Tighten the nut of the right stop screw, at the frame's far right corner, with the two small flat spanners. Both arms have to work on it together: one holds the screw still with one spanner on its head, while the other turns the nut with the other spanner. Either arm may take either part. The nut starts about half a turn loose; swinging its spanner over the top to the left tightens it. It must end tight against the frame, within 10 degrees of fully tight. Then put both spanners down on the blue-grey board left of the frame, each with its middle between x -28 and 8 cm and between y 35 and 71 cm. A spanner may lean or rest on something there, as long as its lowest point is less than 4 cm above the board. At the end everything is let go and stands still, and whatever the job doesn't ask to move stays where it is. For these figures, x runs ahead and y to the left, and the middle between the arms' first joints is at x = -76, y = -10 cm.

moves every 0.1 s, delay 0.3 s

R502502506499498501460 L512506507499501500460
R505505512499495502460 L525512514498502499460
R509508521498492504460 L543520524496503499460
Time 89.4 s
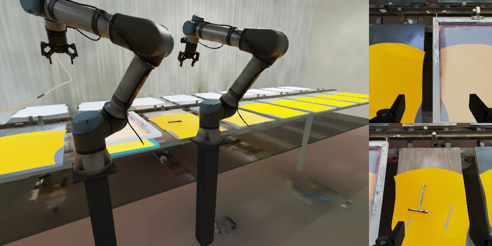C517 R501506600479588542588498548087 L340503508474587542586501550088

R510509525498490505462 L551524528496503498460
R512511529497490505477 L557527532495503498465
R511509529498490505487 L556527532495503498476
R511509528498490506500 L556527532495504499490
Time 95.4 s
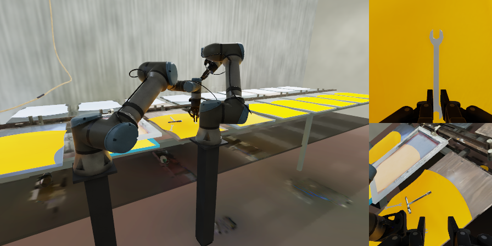C517 R531534672430566473503541591034 L520608609500600500599500514014

L500504499
L500504499
L500503499
L500504499
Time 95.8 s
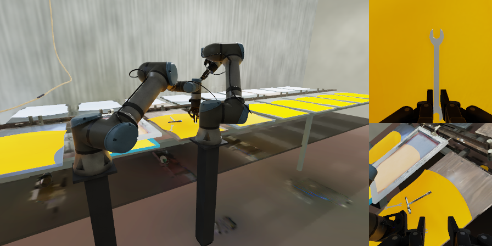C517 R531534672430566473503541591034 L520609609500600500599500514014

L500500500
hold
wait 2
L500501500500500500486
L500501500500500500486
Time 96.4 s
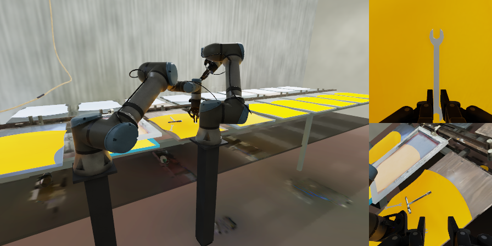C517 R531534672430566473503541591034 L520609609500600500599500514014

L500501500500500500487
L500501500500500500493
L500501500500500500493
L500501500500500500493
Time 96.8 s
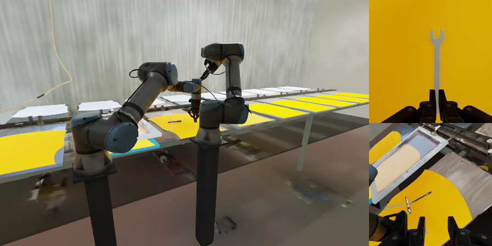C517 R531534672430566473503541591034 L520609609500600500599500514007

L499486499
L498472498
L486454504504505505493
L475447511509510510493
L463454518513515516493
L460465519515518518493
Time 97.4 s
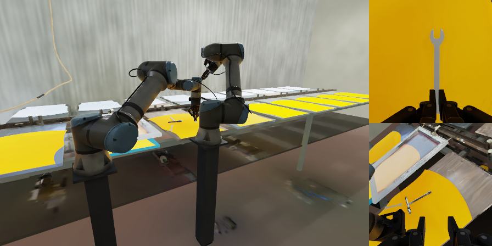C517 R531534672430566473503541591034 L519604609499600500599501513007

R487502496500497500500 L457472522516519520493
R474504492500493500500 L457472521516520520493
R455508486500488500500 L458472522516519520493
R447509483500485500500 L457472521516519520493
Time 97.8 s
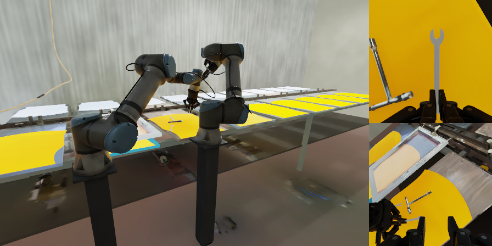C517 R531534672430566472503541591034 L507589615482597517598519496007

R441510480500484500500 L458471522516519520493
R441509480500484500500 L457472521516519520493
R441510480500484500500 L457471522516519520493
R441510481500483500500 L457472521516519521493
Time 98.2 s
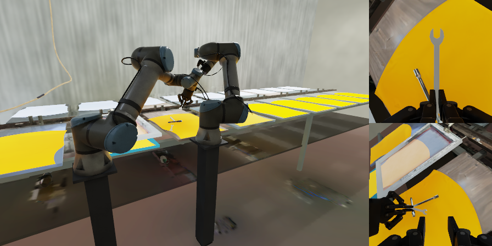C517 R515536667435566462489541591034 L491580623466584543586546479007

R444517478500486500500 L457471522516519521493
R447523475500489500500 L458472521516519521493
R461527475500494500500 L463478518513516517493
R471524478 L470483514511513514493
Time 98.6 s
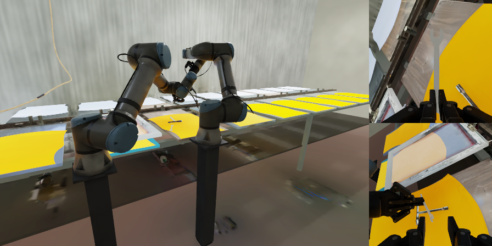C517 R494540660444566450471541587034 L476570631460562567565571473007

R487515487 L484491508505507508493
R494506494 L493497503502503504493
hold
hold
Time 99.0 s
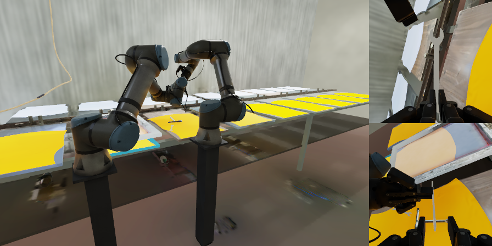C517 R481548652448566446464541584034 L464563637464543582545586475007

hold
hold
R497503498500500500483
R494507495500500500483
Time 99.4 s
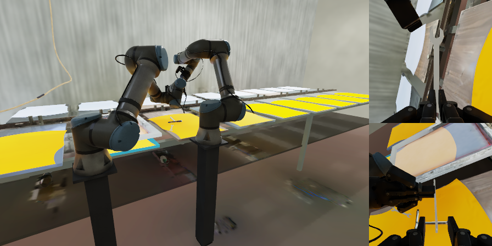C517 R479549651448566446464541584034 L463562638464541584541588475007

R490511492500500500483
R488513489
R487515488
R487515488
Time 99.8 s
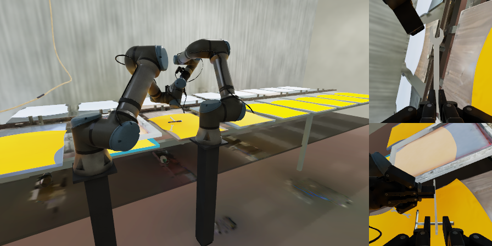C517 R478551650448566446464541584019 L463562638464541584541588475007

R488513490
R490510492
R494506495
R497503497
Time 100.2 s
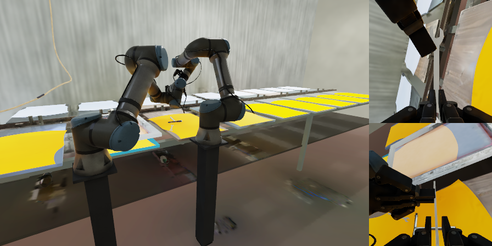C517 R474556645448566446464541584017 L462562638464541584541588475007

R498501499501501500483
R499501499501501500483
R499500500500501500483
hold
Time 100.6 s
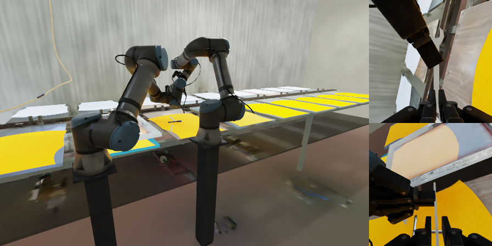C517 R472559644448566446465541584017 L462562638464541584541588475007

hold
hold
hold
L500500500500500500515
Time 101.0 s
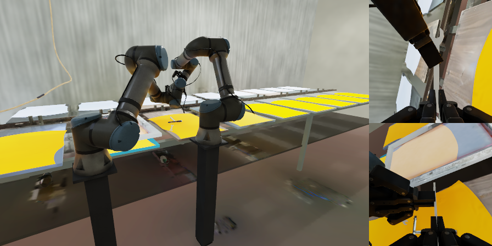C517 R472558643448566447465541585004 L462562638464541584541588475007

L501500500500500500515
R498502512 L504496487499502500515
R495504523 L507492475498504501505
R503493538 L509496466493514506500
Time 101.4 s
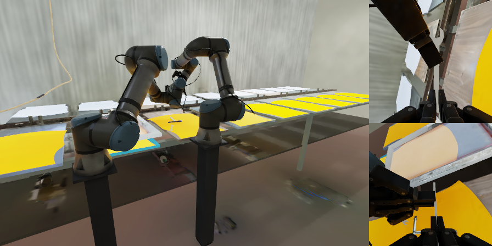C517 R472559643448566447465541584004 L462562638464541584541588475012

R512481543 L509504468488523511500
R518471548 L508512471485530515500
R516472546501500501497 L507512474485530515500
R494486542505500506497 L507513475485530515500
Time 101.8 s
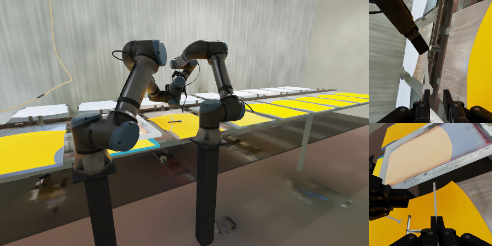C517 R472557653448566447465541584004 L465561629471544585534588466022

R472501537508501510497 L507513475484530514500
R453513531509502513497 L507514475484530514500
R451514529509502513497 L506514475484530514500
R450516527509502513497 L506514474485530515500
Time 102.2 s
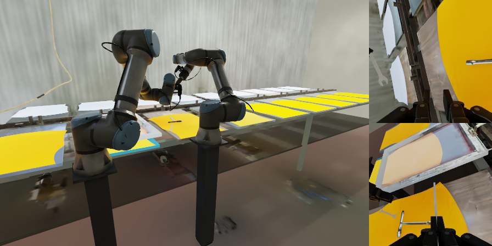C517 R474549669445566449464536586004 L468566619494558581500582442022

R450517527510502512497 L506514474485530514500
R450517527509503512497 L506514474485530514500
R450517527509502513497 L506514474484529514500
R457515523508502511497 L506513474485530515500
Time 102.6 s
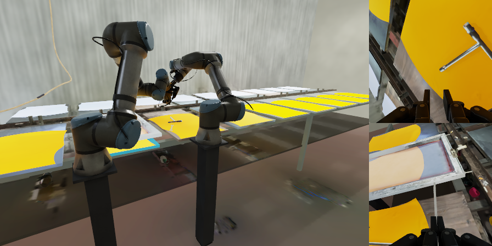C517 R456554680433561459462519590004 L470572610511574567461565435022

R464512518507501509497 L506513475485530514500
R481506510504501505497 L505513475485530514500
R492504503 L505513475485529514500
L506512475485530515500
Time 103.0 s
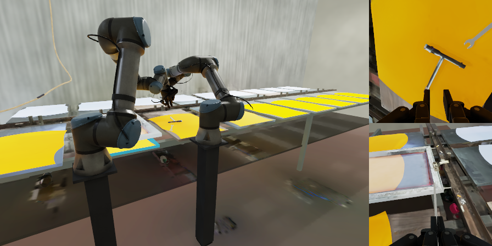C517 R439560690423555467463503593004 L472577600518588544428542445022

L506513475485530515500
L505518475484530514500
L505522474484530514500
L503538483489520510500
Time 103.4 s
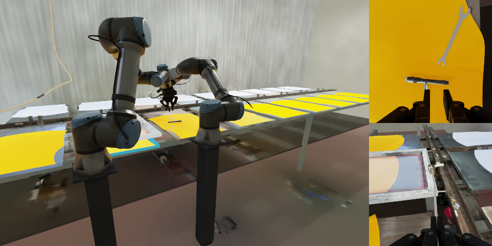C517 R435561691421553469463500593004 L474582590513597519406518471022

L502552492495510505500
L500555499
L500546499
L500525499
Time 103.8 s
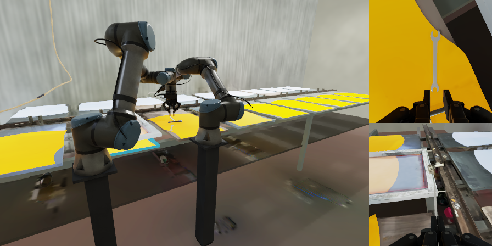C517 R435561691421553469463499593004 L476592583501600500400501501022

L500511499
hold
hold
L500502500500500500492
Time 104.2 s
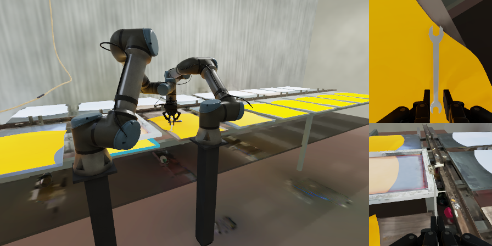C517 R435561691421553469463499593004 L476607582500600500400500502022

L500503500500500500492
L500503500500500500493
L500503500
L500503500
L500503500
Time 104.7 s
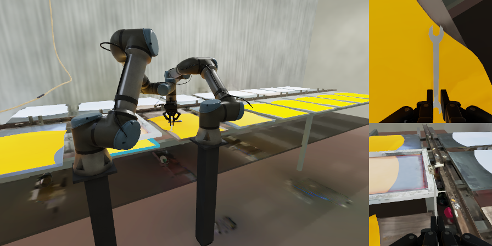C517 R435561691421553469463499593004 L476607582500600500400500502014

L500503500
L500503500
L500503500
L500503500
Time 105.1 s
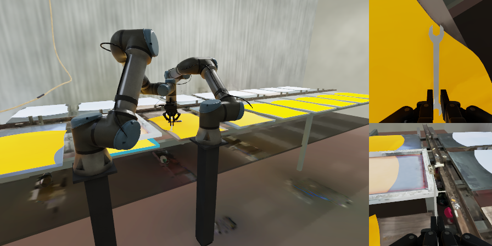C517 R435561691421553469463499593004 L476608582500600500400500502014

L500503500
L500503500
L500502500
L500503500
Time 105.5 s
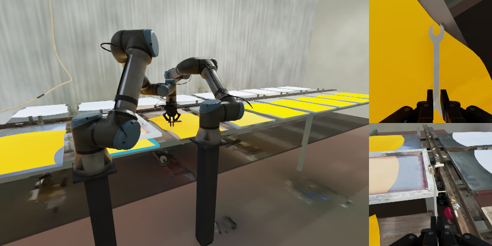C517 R435561691421553469463499593004 L476609582500600500400500502014

L500503499
L500500500
hold
hold
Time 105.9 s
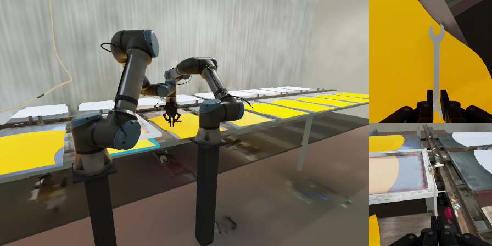C517 R435561691421553469463499593004 L476609583500600500400500502014

L500498500
hold
L500499500500500500486
L500499501501500500486
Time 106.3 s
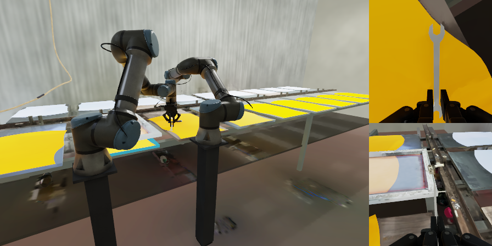C517 R435561691421553469463499593004 L476609582500600500400500502014

L500499501501500500486
L500499500500500500492
L500499500500500500493
L500499501500500500493
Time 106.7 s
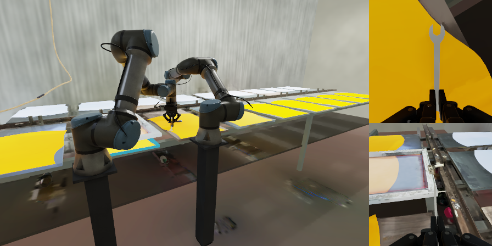C517 R435561691421553469463499593004 L476609582500600500400500502008

hold
hold
hold
L500486500
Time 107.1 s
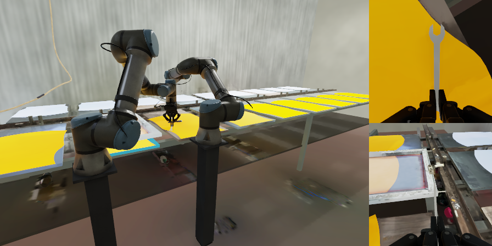C517 R435561691421553469463499593004 L476609582500600500400500502007

L500472500
L490461504500491500493
L480462508500482500493
L467476512500470500493
L462490514500465500493
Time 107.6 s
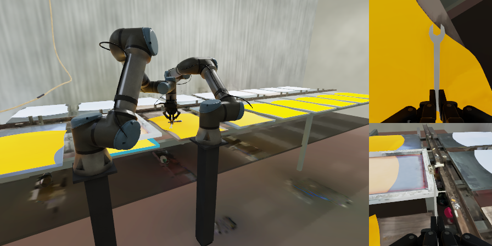C517 R435561691421553469463499593004 L476603582500600500400500501007

L458500515500462500493
L459500515500463500493
L459500514500463500493
L459499514500462500493
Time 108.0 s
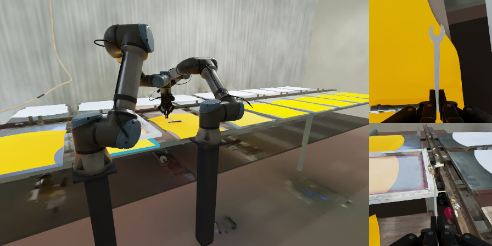C517 R435561691421553469463499593004 L466595586500600500404500471007

L458499515500462500493
L458499515500462500493
L458501515500463500493
L459501515500462500493
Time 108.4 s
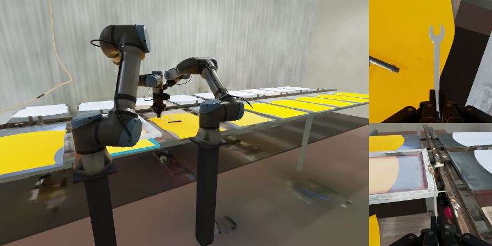C517 R435561691421553469463499593004 L449595592500600500433500426007

L459501515500462500493
L459500515499462499493
L458501514499463499493
L459501515499463499493
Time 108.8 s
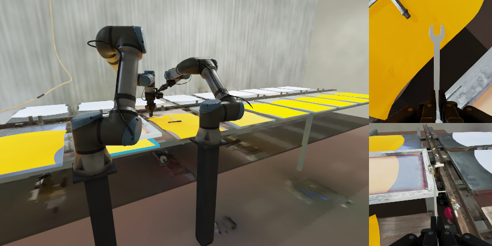C517 R435561691421553469463499593004 L434594598500600501475501403007

L458504514500462500493
L457506513500463500493
L465517505500475500493
L474527499500487500493
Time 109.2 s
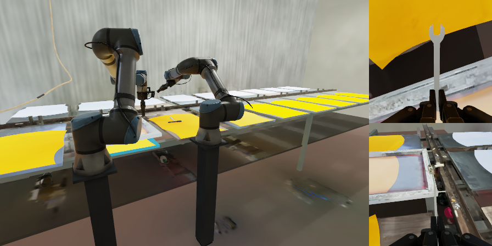C517 R435561691421553469463499593004 L419594603501600500523500403007

L488524496499497500493
L494514497
L499504499
L500502499
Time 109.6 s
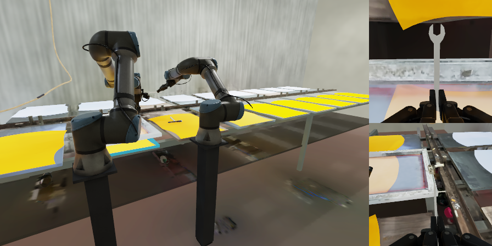C517 R435561691421553469463499593004 L407600605501600501550500413007

L500502499
L500502499
L500502499
hold
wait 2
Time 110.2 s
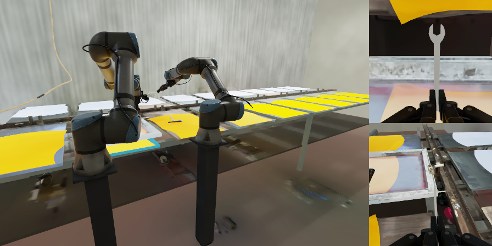C517 R435561691421553469463499593004 L407602605501600500550500414007

hold
L500501500500500500514
L500502500500500500508
L501501501505500492508
L502499501509500485500
L502497502515500475500
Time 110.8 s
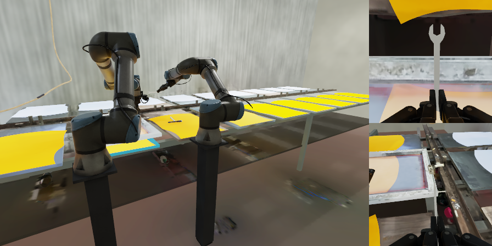C517 R435561691421553469463499593004 L407602604501600500550500414012

L503496502517500471500
L502498502519500468500
L502498502519500469500
L501499502517500473500
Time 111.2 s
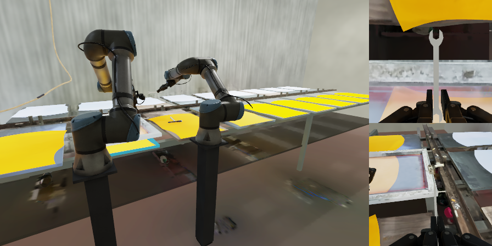C517 R435561691421553469463499593004 L407603605522597512550500414015

L501501501514500476500
L501501501508500486500
L500500500503500494500
hold
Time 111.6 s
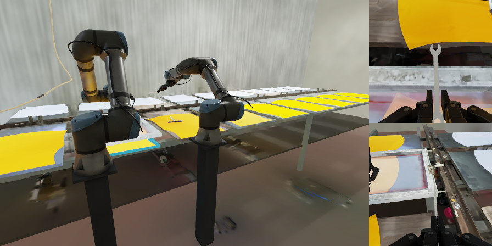C517 R435561691421553469463499593004 L408603605555577532550500414015

hold
L500498501500500500485
L500497501500500500485
L500497501500500500485
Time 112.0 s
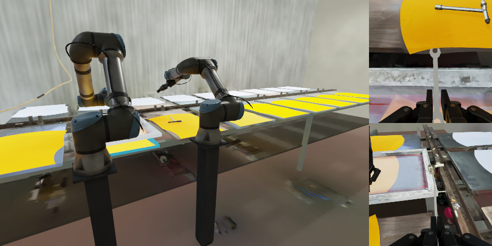C517 R435561691421553469463499593004 L408603605562570536550500414015

L500498501501500500492
L500499500500500500492
L500500500500500500492
hold
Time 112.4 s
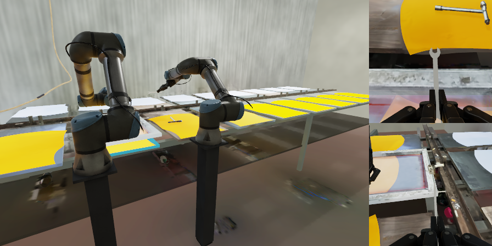C517 R435561691421553469463499593004 L408603605562570536550500414008

hold
hold
hold
R496504500 L499486503
